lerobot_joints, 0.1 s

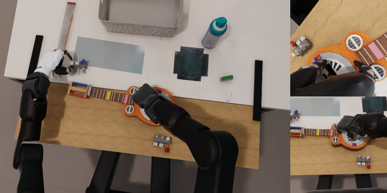R joints -105 -19 130 14 36 6 2, 450 -5 71, -30 -7 -95, 64 73 -25, 56, tips -17 85 170, -16 160 178, -33 104 137, -39 104 115, -53 104 115. L joints -44 30 -8 31 41 13 -34, 592 309 58, 13 -67 -73, 99 13 5, 23, tips 42 109 147, 41 160 145, 50 116 106, 63 116 91, 86 113 82. Camera 297 -33 1038, 20 3 -98, 14 -99 0
{"right_j1.pos": -104.6, "right_j2.pos": -18.8, "right_j3.pos": 130.2, "right_j4.pos": 14.2, "right_j5.pos": 35.9, "right_j6.pos": 6.1, "right_j7.pos": 2.1, "right_grip.pos": 84, "right_thumb_x.pos": -16.9, "right_thumb_y.pos": 84.8, "right_thumb_z.pos": 169.5, "right_index_x.pos": -16.1, "right_index_y.pos": 160.0, "right_index_z.pos": 177.7, "right_middle_x.pos": -33.4, "right_middle_y.pos": 104.2, "right_middle_z.pos": 136.6, "right_ring_x.pos": -38.9, "right_ring_y.pos": 104.4, "right_ring_z.pos": 115.4, "right_little_x.pos": -53.4, "right_little_y.pos": 104.1, "right_little_z.pos": 114.8, "left_j1.pos": -44.1, "left_j2.pos": 30.0, "left_j3.pos": -7.8, "left_j4.pos": 31.2, "left_j5.pos": 40.5, "left_j6.pos": 13.4, "left_j7.pos": -34.2, "left_grip.pos": 39, "left_thumb_x.pos": 41.6, "left_thumb_y.pos": 109.2, "left_thumb_z.pos": 147.2, "left_index_x.pos": 41.2, "left_index_y.pos": 160.5, "left_index_z.pos": 145.2, "left_middle_x.pos": 50.0, "left_middle_y.pos": 116.5, "left_middle_z.pos": 106.4, "left_ring_x.pos": 62.6, "left_ring_y.pos": 115.8, "left_ring_z.pos": 91.1, "left_little_x.pos": 85.6, "left_little_y.pos": 113.3, "left_little_z.pos": 82.1}

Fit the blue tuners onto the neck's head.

{"right_j1.pos": -103.2, "right_j2.pos": -18.3, "right_j3.pos": 131.5, "right_j4.pos": 13.1, "right_j5.pos": 35.9, "right_j6.pos": 5.8, "right_j7.pos": 3.6, "right_grip.pos": 90, "right_thumb_x.pos": -16.9, "right_thumb_y.pos": 85.3, "right_thumb_z.pos": 169.4, "right_index_x.pos": -16.1, "right_index_y.pos": 159.3, "right_index_z.pos": 177.8, "right_middle_x.pos": -33.4, "right_middle_y.pos": 104.2, "right_middle_z.pos": 136.6, "right_ring_x.pos": -38.9, "right_ring_y.pos": 104.4, "right_ring_z.pos": 115.3, "right_little_x.pos": -53.4, "right_little_y.pos": 104.1, "right_little_z.pos": 114.8, "left_j1.pos": -46.1, "left_j2.pos": 28.8, "left_j3.pos": -7.2, "left_j4.pos": 35.3, "left_j5.pos": 40.5, "left_j6.pos": 14.3, "left_j7.pos": -34.3, "left_grip.pos": 47, "left_thumb_x.pos": 41.6, "left_thumb_y.pos": 109.4, "left_thumb_z.pos": 147.1, "left_index_x.pos": 41.1, "left_index_y.pos": 160.3, "left_index_z.pos": 145.1, "left_middle_x.pos": 50.0, "left_middle_y.pos": 116.5, "left_middle_z.pos": 106.4, "left_ring_x.pos": 62.6, "left_ring_y.pos": 115.8, "left_ring_z.pos": 91.1, "left_little_x.pos": 85.5, "left_little_y.pos": 113.3, "left_little_z.pos": 82.0}
